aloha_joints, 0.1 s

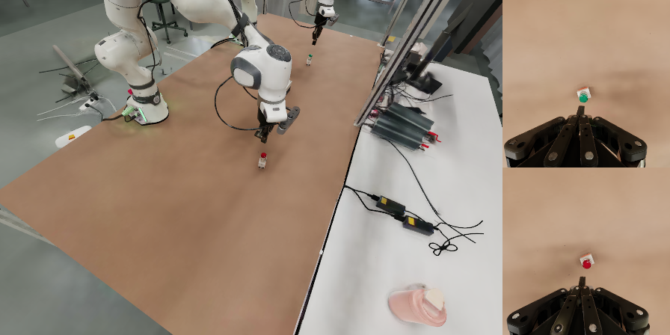R joints -2 22 1 -106 1 127 3, 630 -530 155, -1 2 -100, -8 -100 -1, 0. L joints -5 8 -4 -129 2 135 -5, 529 457 149, -1 -1 -100, -6 -100 1, 0. Camera 828 -1097 772, -23 55 -80, 88 47 6
[-0.092, 0.131, -0.068, -2.248, 0.030, 2.356, -0.092, 0.00, -0.040, 0.389, 0.016, -1.857, 0.026, 2.224, 0.058, 0.00]

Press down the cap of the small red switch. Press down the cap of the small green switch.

[-0.097, 0.128, -0.067, -2.253, 0.044, 2.364, -0.109, 0.00, -0.042, 0.402, 0.013, -1.832, 0.010, 2.215, 0.051, 0.00]
